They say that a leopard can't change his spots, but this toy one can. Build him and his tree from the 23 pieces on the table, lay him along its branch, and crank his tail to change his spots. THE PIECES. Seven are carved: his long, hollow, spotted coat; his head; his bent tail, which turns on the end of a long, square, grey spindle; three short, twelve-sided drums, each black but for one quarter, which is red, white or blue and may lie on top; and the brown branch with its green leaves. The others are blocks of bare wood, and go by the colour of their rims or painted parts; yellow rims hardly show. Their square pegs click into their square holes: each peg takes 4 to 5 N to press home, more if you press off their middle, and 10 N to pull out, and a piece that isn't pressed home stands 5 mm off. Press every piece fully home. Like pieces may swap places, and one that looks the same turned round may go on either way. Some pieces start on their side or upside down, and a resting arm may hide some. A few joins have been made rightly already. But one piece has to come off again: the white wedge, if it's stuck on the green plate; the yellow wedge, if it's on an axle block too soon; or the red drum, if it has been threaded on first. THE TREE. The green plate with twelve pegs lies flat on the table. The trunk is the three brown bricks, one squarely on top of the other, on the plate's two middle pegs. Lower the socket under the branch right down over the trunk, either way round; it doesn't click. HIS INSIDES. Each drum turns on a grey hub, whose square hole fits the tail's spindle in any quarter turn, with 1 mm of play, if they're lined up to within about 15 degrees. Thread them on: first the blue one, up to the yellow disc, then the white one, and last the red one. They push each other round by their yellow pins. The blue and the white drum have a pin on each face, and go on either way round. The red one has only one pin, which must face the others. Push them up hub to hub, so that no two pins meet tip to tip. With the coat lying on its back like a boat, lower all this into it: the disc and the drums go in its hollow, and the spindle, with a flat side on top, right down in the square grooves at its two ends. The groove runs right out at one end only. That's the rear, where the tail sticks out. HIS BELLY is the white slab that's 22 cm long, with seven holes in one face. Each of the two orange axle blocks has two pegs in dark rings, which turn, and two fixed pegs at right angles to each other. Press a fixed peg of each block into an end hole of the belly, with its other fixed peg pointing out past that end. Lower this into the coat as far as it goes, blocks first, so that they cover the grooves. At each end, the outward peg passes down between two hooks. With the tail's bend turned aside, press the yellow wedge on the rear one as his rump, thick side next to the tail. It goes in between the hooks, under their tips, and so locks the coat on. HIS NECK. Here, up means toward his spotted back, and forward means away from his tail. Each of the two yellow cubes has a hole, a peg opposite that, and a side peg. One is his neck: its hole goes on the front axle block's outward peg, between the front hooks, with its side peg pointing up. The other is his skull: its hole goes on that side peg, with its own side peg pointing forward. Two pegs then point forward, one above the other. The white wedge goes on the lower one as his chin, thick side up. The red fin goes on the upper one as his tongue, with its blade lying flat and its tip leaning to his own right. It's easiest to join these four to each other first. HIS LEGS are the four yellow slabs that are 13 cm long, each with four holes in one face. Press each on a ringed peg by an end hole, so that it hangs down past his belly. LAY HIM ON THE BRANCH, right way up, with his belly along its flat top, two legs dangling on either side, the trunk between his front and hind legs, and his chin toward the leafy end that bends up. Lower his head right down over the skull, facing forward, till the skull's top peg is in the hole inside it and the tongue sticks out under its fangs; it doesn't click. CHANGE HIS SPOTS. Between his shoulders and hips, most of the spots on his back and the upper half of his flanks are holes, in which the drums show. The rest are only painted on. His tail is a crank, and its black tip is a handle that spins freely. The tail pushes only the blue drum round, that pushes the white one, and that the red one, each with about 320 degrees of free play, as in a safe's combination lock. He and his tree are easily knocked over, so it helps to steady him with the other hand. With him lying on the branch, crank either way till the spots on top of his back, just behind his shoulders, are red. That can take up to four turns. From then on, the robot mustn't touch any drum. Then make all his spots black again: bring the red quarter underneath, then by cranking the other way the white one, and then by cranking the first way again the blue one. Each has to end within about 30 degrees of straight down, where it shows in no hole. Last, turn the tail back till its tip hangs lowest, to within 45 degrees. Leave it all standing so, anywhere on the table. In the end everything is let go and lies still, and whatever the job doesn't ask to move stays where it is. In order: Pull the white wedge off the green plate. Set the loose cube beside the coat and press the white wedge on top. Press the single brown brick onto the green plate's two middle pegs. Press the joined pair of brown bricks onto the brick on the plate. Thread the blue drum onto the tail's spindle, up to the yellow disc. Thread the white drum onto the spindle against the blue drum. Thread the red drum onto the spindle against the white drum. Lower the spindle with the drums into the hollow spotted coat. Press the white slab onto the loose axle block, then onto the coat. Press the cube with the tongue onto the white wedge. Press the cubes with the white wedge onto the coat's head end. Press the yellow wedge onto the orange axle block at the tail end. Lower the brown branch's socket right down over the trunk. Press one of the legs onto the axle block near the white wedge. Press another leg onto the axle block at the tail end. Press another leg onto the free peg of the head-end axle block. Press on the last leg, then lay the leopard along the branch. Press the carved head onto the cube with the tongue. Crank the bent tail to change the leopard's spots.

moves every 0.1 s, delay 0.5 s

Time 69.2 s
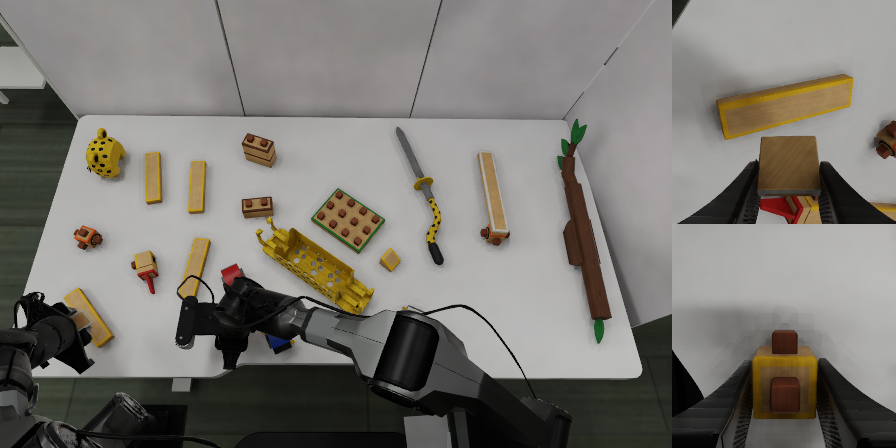C564 R452714294475597498502502600041 L391695296488587547440456567031

R505485500
R509472500
R515463506500502501500
R519460513500504502500
R523463519500506502500
R527468524500508502500 L507500504500503498490
